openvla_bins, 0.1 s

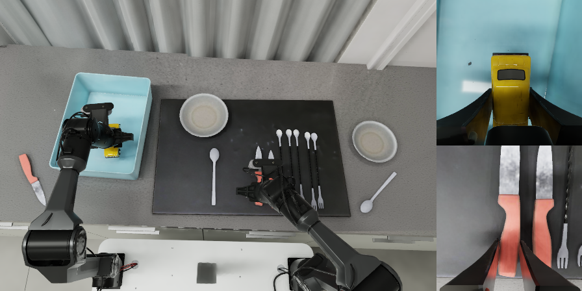R 124 140 905, -6 17 98, 100 6 5, 25. L -317 -15 909, -1 11 99, 100 -5 2, 41. Camera 921, 3 -38 -93

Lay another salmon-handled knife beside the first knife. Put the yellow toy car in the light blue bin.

128 129 129 127 129 127 0 128 132 134 123 129 128 0
